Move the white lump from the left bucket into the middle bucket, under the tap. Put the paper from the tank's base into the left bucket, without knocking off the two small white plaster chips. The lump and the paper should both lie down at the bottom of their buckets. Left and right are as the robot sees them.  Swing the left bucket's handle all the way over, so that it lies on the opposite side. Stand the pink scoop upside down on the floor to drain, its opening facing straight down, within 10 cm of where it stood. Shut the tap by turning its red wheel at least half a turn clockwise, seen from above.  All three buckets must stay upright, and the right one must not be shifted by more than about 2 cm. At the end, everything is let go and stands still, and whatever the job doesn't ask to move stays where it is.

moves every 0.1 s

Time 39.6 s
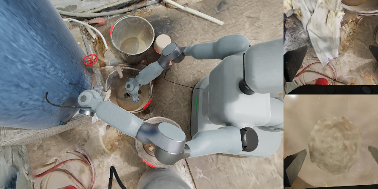C576 R486870334495600502405496469100e556752372 L445755285491600504597509477097e527659240

L491502501498497499500
L491503500
L491503499499498499500
L493503499
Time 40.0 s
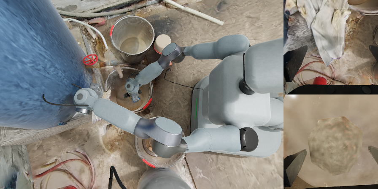C576 R486870334495600502405496469100e556752372 L442756286493600502598507479097e525662245

L496502500
hold
hold
hold
L495510499499499500495
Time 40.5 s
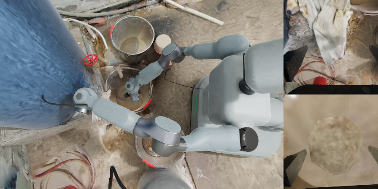C576 R486870334495600502405496470100e556752372 L441757286493600501598508480097e525664246

L492519500499499500495
L495517500
L495513500499500500494
L493511500500499501495
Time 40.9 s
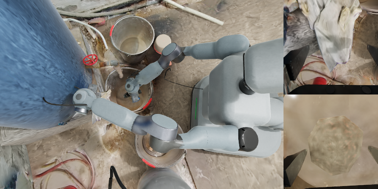C576 R486870334495600502405496470100e556752372 L439763286493600500598507480091e523669249

L496513501
L497510500
L497507500
L498507501
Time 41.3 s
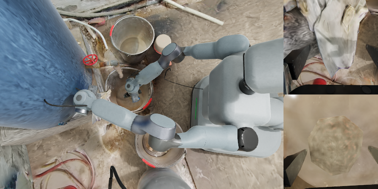C576 R486870334495600502405496470100e556752372 L438767286493600500598507481089e522672249

L499508501e497510499
L499508501e497511498
L500508502
L500505501
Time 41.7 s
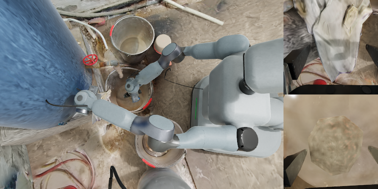C576 R486870334495600502405496470100e556752372 L438770286493600500598507481089e522674249

hold
hold
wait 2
L501501500499501499500
L501502500
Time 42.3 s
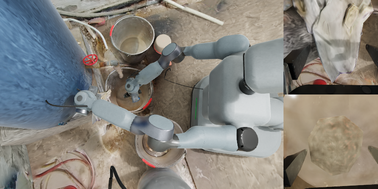C576 R486870334495600502405496470101e556752372 L438770286493600500598507480089e521675249

L501503501
L501504500
L501504500
L500504500
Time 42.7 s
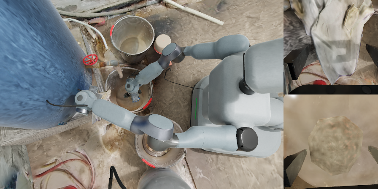C576 R486870334495600502405496470101e556752372 L438771286493600500598507480089e521676249

L500504500
L501505500
L502507500e499506495
L503508500e499507495
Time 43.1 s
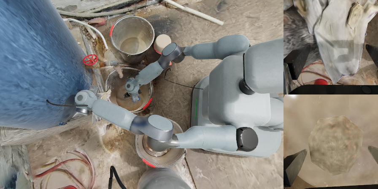C576 R486870334495600502405496470101e556752372 L437772286492600499598508480089e521677249

L500500500500500500500
L500500500
hold
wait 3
L504499500501500499495
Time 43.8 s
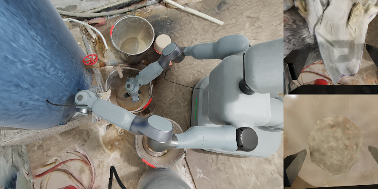C576 R486870334495600502405496470101e556752372 L437772286492600499598508480088e521677249

L507497500502501498495
L505497500501501498488
L503498501501500499488
L501499502501500500488
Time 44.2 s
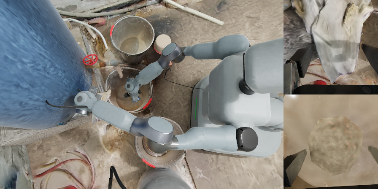C576 R486870334495600502405496470101e556752372 L438771286493600501598507480075e521676247

L501500501500500500488
L501501501500500500488
L502501501500500500488
L502501501500500500488
